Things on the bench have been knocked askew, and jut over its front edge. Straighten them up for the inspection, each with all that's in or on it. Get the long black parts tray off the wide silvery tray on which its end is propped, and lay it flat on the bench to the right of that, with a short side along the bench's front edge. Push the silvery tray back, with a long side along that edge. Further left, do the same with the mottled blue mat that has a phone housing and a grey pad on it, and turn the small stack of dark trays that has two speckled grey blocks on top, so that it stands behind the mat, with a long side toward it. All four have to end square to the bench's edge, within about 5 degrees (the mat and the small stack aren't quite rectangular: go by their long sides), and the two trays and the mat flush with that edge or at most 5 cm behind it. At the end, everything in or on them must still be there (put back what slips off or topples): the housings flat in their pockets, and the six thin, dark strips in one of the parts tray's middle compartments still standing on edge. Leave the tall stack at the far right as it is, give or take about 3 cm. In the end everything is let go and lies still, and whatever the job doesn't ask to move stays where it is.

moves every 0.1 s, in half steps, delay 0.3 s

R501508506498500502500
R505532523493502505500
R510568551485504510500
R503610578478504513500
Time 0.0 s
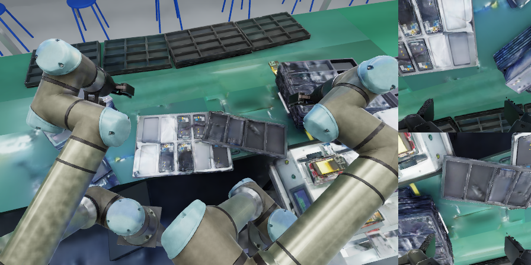C558 R591642368502588548400498508087 L428641379503588547400499507088

R490648596470506517500
R467680604466506513500
R442706601461508510500
R418720591462506504500
R401724571464508499500
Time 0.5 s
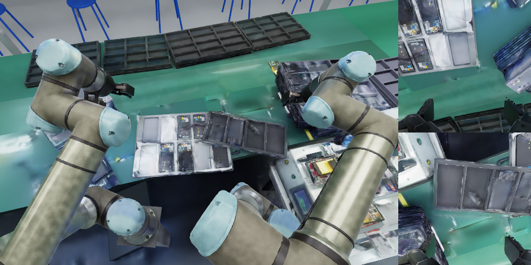C558 R589671387494596529402490514087 L428641379503588547400499507088

R394710546467506493500
R398686523472504490500
R418646506480502491500
R447594500489502494500
R477542497493502497500
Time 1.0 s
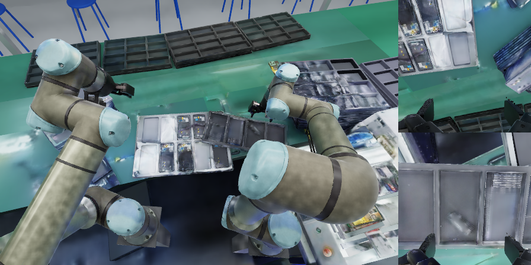C558 R570713400497600505402496521087 L428641379503588547400499507088

R494512499
hold
hold
hold
R500504500500500500493
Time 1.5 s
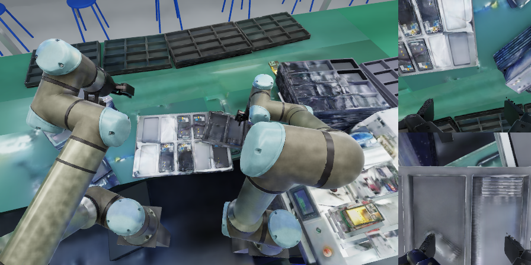C558 R563725399500600500402500522087 L428641379503588547400499507088

R500508500500500500493
R500516500500500500476
R500524498500500500483
R498530498500500500466
R497530496500500500481
R497530496500500500473
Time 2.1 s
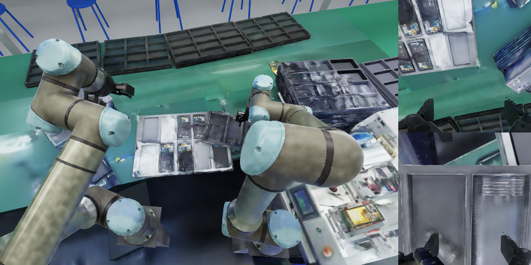C558 R563728400500600500402500522064 L428641379503588547400499507088

R499528496500500500488
R500520498500500500490
R500518498
R500518498
R500522498
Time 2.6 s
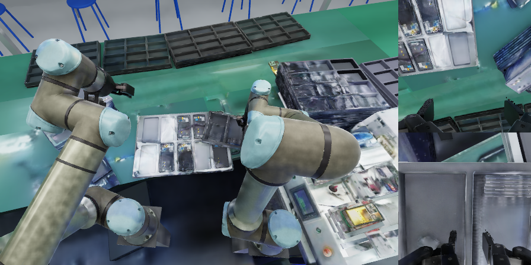C558 R563733399500600501402500522035 L428641379503588547400499507088

R500520498
R500518498
R500516498
R500514498
R500514498
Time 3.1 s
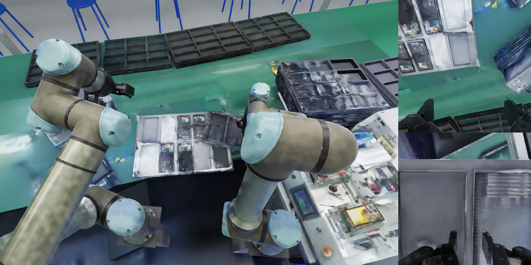C558 R563737399500600501402500522035 L428641379503588547400499507088

R500512498
R500508498
R500504498498500500464
R499502496498500500464
R500500498498500500465
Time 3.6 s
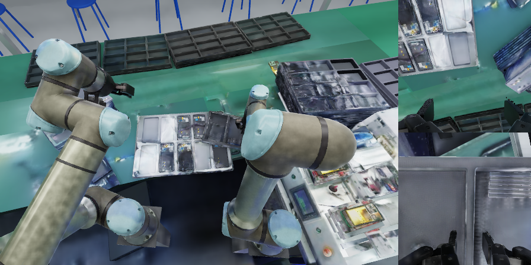C558 R563739400500600501402500522035 L428641379503588547400499507088

R500498500500500500480
R500498500500500500491
R500496500500500500491
R500494500500500500491
R500492500
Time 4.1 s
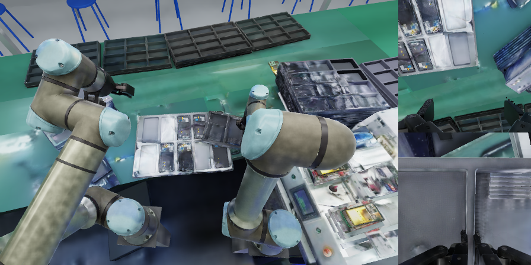C558 R563740399500600500402500522009 L428641379503588547400499507088

R500486502
R500482502
R500482502
R500488500
R500494500
hold
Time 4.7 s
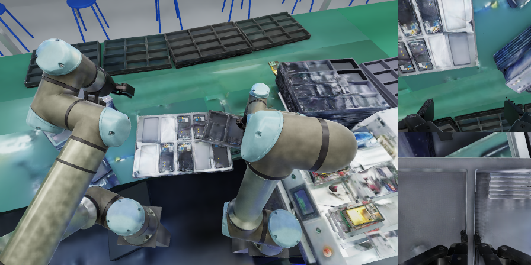C558 R563737399500600500402500522009 L428641379503588547400499507088

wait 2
R501498504500502500491
R503498506500506500491
R504498514500512500491
R507502517500516500491
R508502525500522500491
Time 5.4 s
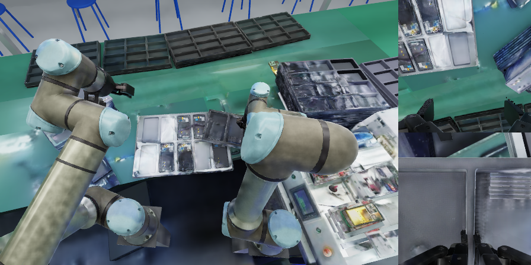C558 R563736400500600500403500523009 L428641379503588547400499507088

R510504527500524500491
R510502529500526500491
R510502529500526500491
R510502529500528500491
R511504531500528500491
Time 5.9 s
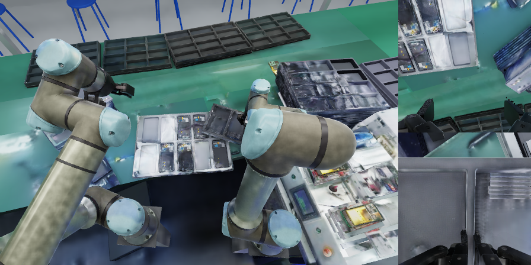C558 R565736405500600500408500538009 L428641379503588547400499507088

R510502529500526500491
R510502529500526500491
R510502529498526500491
R511504531498528500491
R511502531500526500491
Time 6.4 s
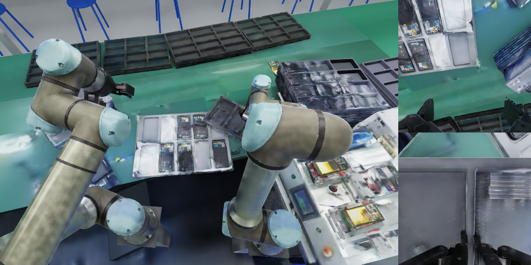C558 R567736412500600500418500557009 L428641379503588547400499507088

R510502529500526500491
R510502529500526500491
R510504529498528498491
R510504529500528498491
R511502531498526498491
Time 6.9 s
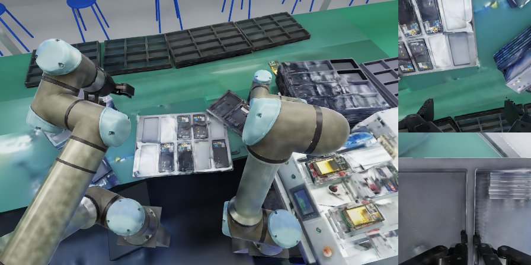C558 R569736418500600500431500572009 L428641379503588547400499507088

R510502529500526498491
R510502529498526498491
R510504527500526498491
R508502529498524500491
R505504519498518500491
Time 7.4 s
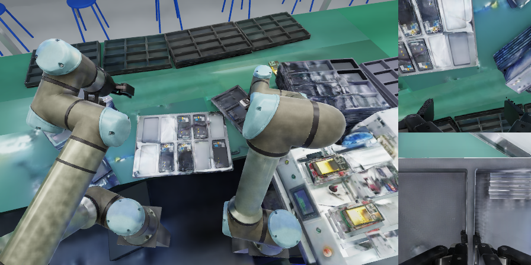C558 R571736426502600499450502586009 L428641379503588547400499507088

R505502518498516500491
R506504515500516498491
R507502519500518498491
R507504517498516498491
R504506516498514500491
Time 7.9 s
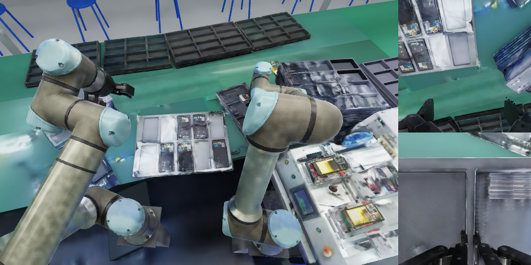C558 R572736430502600498462502592009 L428641379503588547400499507088

R504506514498512500491
R504506512500510500491
R503508508500508500491
R503512506
R503512504
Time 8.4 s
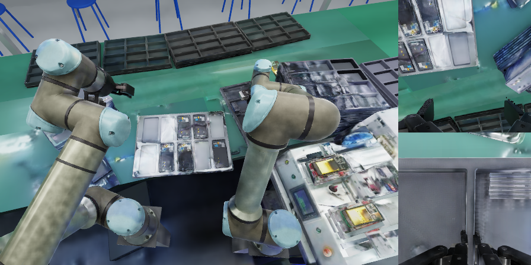C558 R574736434502600497472503596009 L428641379503588547400499507088

R503512504498504500491
R503510504
R503510504
R502508502
R502508500
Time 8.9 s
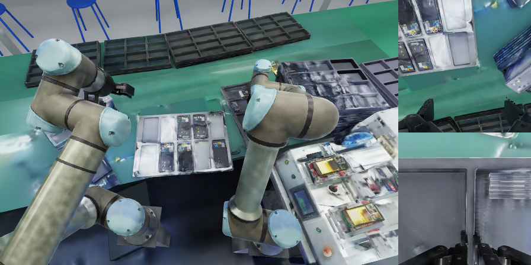C558 R574738435502600497475504597009 L428641379503588547400499507088

R502508500
R500508500
R500510498
R500510498
R500510498
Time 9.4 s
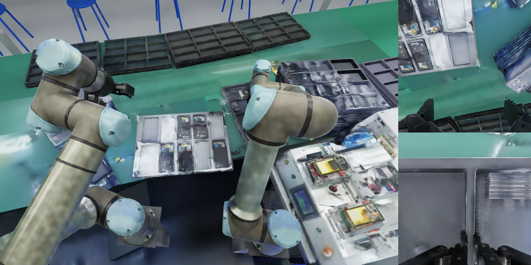C558 R574739435502600497475504597009 L428641379503588547400499507088

R502510498
R502510498
R500510498
R500510498
R500510498
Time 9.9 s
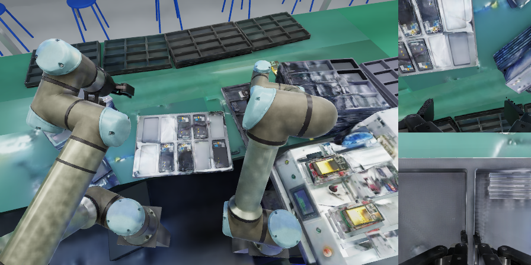C558 R574740435502600497475504597009 L428641379503588547400499507088

R500510498
R500508498
R500506498
R500504498
R500504498
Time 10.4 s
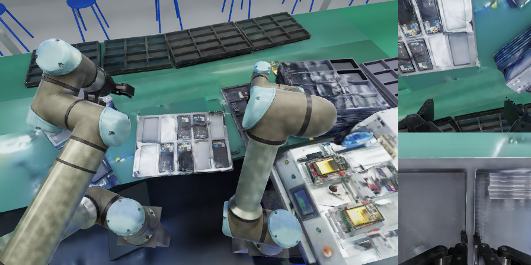C558 R574741435502600497475504597009 L428641379503588547400499507088

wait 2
R502500500500502500523
R502500500500502500523
R500500500500500500523
R500498500500500500513
R500492500
R500484500
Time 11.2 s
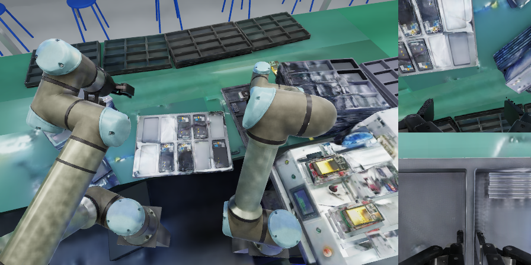C558 R574741435502600497476504597030 L428641379503588547400499507088

R500474502
R501466504504500499500
R501462504504500501508
R500462502507500503508
R500468500505500505512
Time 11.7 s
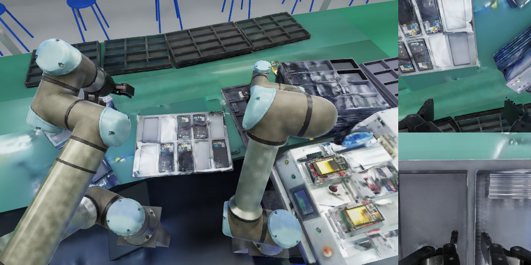C558 R574739435502600496476504597032 L428641379503588547400499507088

R500472502505500503500
R500484502
R500490502
R501494504
R501494504
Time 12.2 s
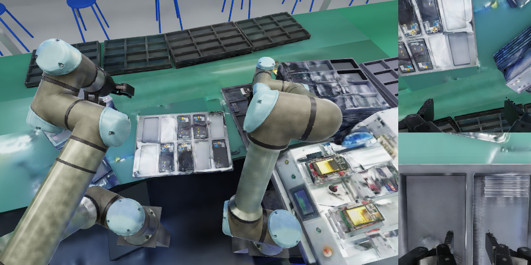C558 R574733435500600499476501597044 L428641379503588547400499507088

R500494502
R500494502
R500496502
hold
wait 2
R482498490
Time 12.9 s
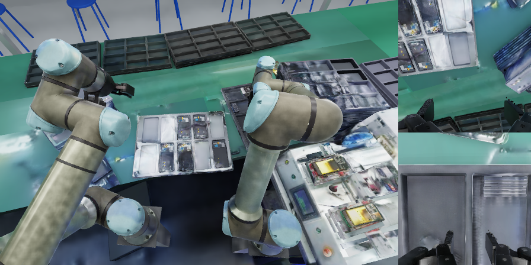C558 R572732434500600500476500597044 L428641379503588547400499507088

R436492465500502500500
R369484422500506500500
R311478372500508500500
R284478325500512500500
R281484286500512500500
R363492350500508500500
R379498336500508500500
R390506312500510500500
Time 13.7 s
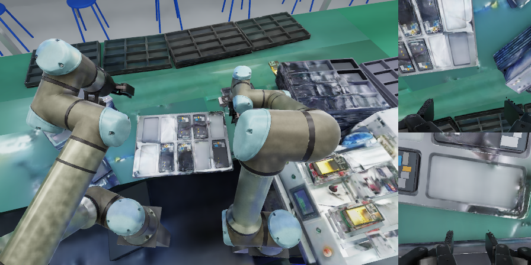C558 R531728401500600500483500599044 L428641379503588547400499507088

R370512244500512500500
R412516274500510500500
R445518320500508500500
R471514385
R489508449
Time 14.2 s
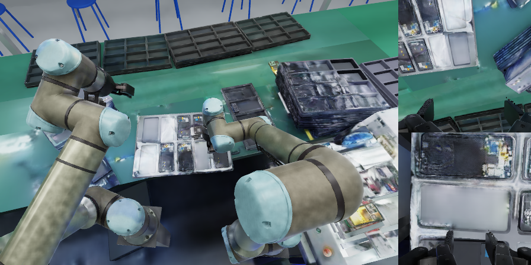C558 R509729361500600500490500599044 L428641379503588547400499507088

R498502486
hold
hold
hold
hold
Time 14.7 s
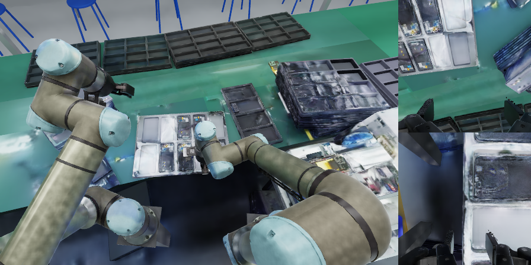C558 R506731346500600500492500600044 L428641379503588547400499507088

R502506498
R502512500
R502520500
R502524500
R502522500
R502520502
R502518502
R502518500
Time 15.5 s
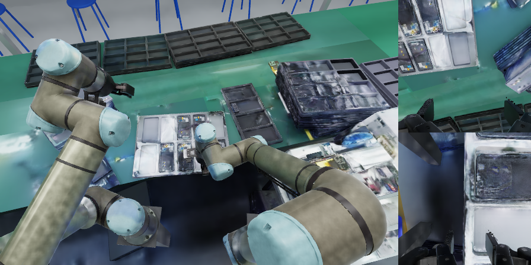C558 R506735346500600500492500600044 L428641379503588547400499507088

R500516500
R500512500
R500510500
R502510500
R502512500
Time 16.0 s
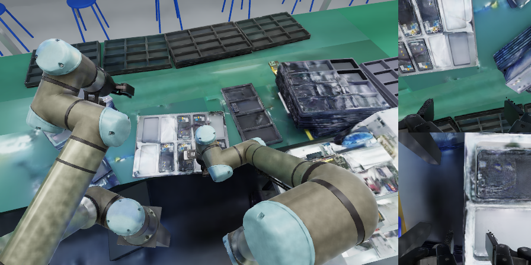C558 R506738346500600500492500600044 L428641379503588547400499507088

R500512500
R500512500
R500510500
R500508500
R500508500
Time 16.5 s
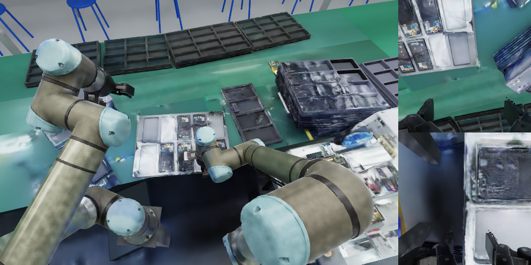C558 R506740346500600500492500600044 L428641379503588547400499507088

R500508500
R500508500
R500506500
R500508498
R502506498
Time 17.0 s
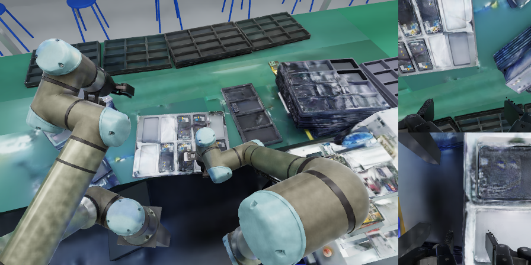C558 R506741346500600500492500600044 L428641379503588547400499507088

R500502500500500500460
R500500500500500500460
R500498502500500500460
R500498502500500500472
R500496502500500500486
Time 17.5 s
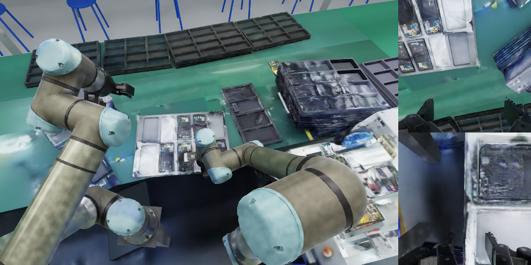C558 R506742346500600500492500600028 L428641379503588547400499507088

R500496502500500500488
R500496502500500500488
R500494502500500500488
R500494502
R500492502
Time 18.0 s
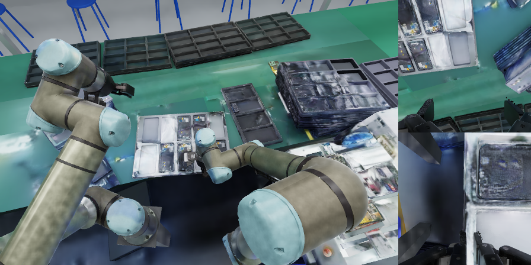C558 R506742346500600499492501600011 L428641379503588547400499507088

R498496502
R498496502
hold
hold
R501498506502498500490
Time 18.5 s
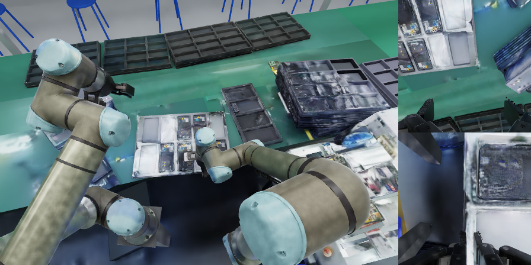C558 R506741346500600499492501600012 L428641379503588547400499507088

R501498508
R502500516502494500490
R503500520500492500490
R506500527500488500490
R506500529500486500490
R506500529500486500490
R506500529500486500490
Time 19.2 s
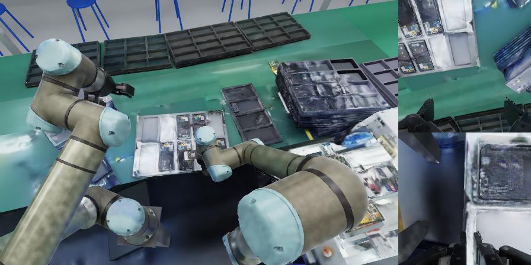C558 R507741350500600500486500599012 L428641379503588547400499507088

R505500519500490500490
R505500518500492500490
R503500518500494500490
R503500522500494500490
R503502520500494500490
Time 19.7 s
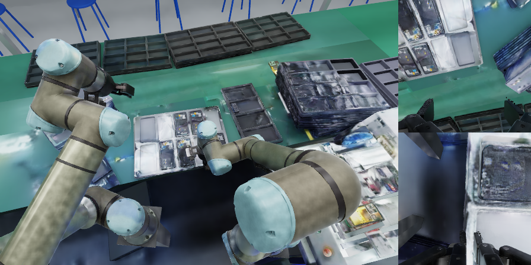C558 R508741355500600500478500597012 L428641379503588547400499507088

R505502518
R502500516500496500490
R502500516
R501500510500496500490
R503500510
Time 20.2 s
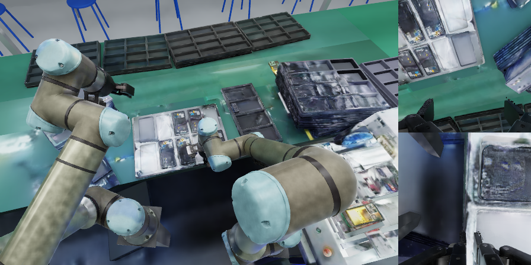C558 R508741359500600500474500597012 L428641379503588547400499507088

R501500510
R502500512500498500490
R501502510
R501500510500496500490
R501500508
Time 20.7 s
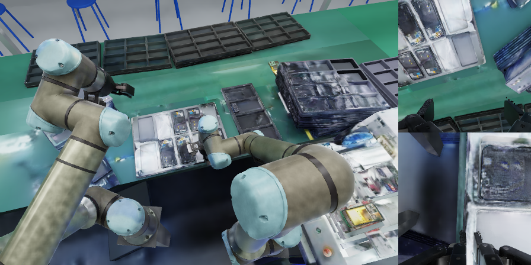C558 R509741361500600500472500596012 L428641379503588547400499507088

R501500508
R503500504
R501500506
R501500506
R501500508500498500490
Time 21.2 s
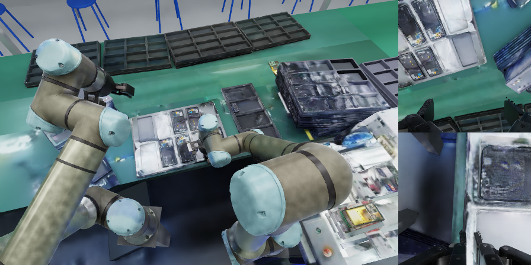C558 R509741362500600500471500596012 L428641379503588547400499507088

R503502506
R503502506
R501502506
R501502508500498500490
R501500506
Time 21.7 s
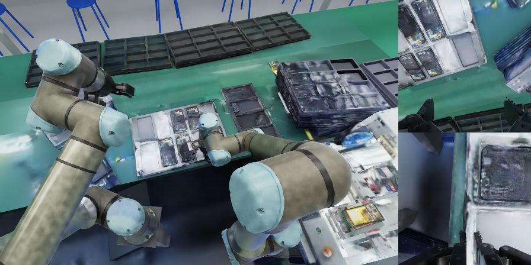C558 R509741363500600500470500595012 L428641379503588547400499507088

R501502504
R500504502
R500504502
hold
hold
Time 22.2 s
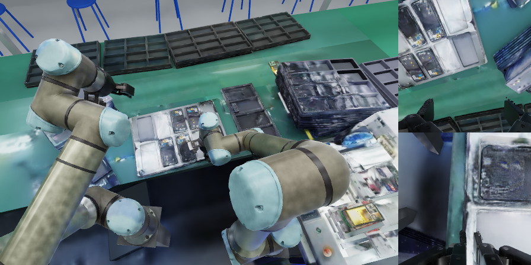C558 R509741364500600500469500595012 L428641379503588547400499507088

hold
hold
R500500500500498500524
R500500500500498500524
R500500500500500500524
R500500500500502500515
